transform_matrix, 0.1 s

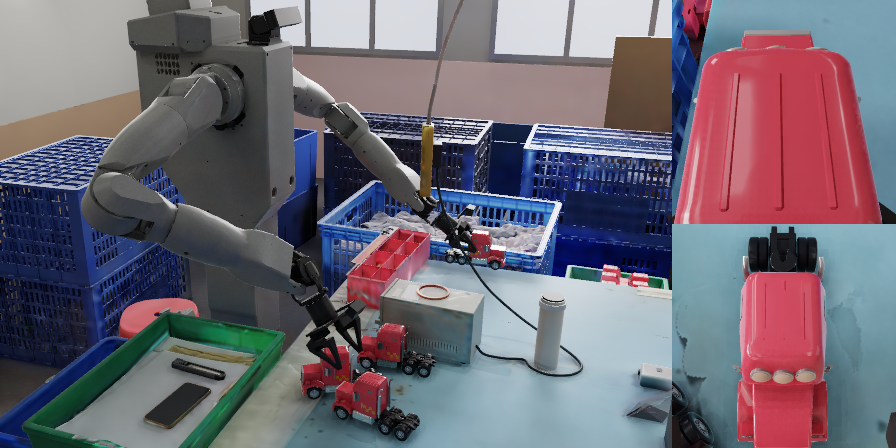R 477 -416 147, 59 -12 -80, -21 -98 0, 89. L 614 450 104, 82 1 -58, 2 -100 1, 61. Camera 923 -1714 962, -32 88 -34, 94 34 0
right matrix: 0.782 -0.212 0.586 0.477 -0.172 -0.977 -0.124 -0.416 0.599 -0.004 -0.801 0.147; gripper: 0.089
left matrix: 0.577 0.021 0.817 0.614 0.020 -1.000 0.011 0.450 0.817 0.010 -0.577 0.104; gripper: 0.061

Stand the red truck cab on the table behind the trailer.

right matrix: 0.774 -0.208 0.598 0.480 -0.167 -0.978 -0.124 -0.418 0.610 -0.004 -0.792 0.149; gripper: 0.090
left matrix: 0.582 0.012 0.813 0.612 0.009 -1.000 0.008 0.445 0.813 0.003 -0.582 0.069; gripper: 0.021
